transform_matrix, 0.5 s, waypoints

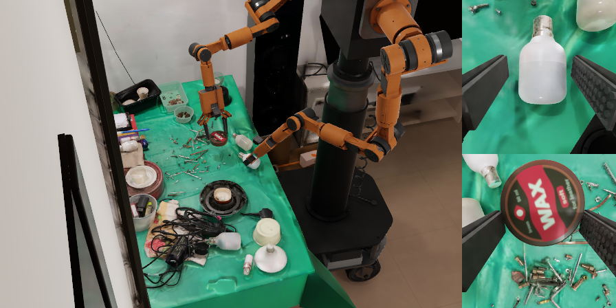R 451 -115 107, -7 30 -95, 97 24 0, 68. L 333 -29 42, 34 -41 -85, -77 -64 0, 59. Base. Camera 703 1500 1616, -13 -70 -70, -98 19 0
right matrix: -0.233 0.970 -0.073 0.451 0.923 0.245 0.298 -0.115 0.307 0.002 -0.952 0.107; gripper: 0.068
left matrix: 0.544 -0.766 0.343 0.333 -0.649 -0.643 -0.407 -0.029 0.532 -0.001 -0.847 0.042; gripper: 0.059
base: 0.000 0.000 0.000

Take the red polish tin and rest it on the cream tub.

right matrix: -0.233 0.970 -0.073 0.452 0.923 0.244 0.298 -0.115 0.306 0.002 -0.952 0.107; gripper: 0.061
left matrix: 0.365 -0.898 0.246 0.378 -0.731 -0.440 -0.521 -0.039 0.576 0.011 -0.817 0.093; gripper: 0.073
base: 0.000 0.000 0.001
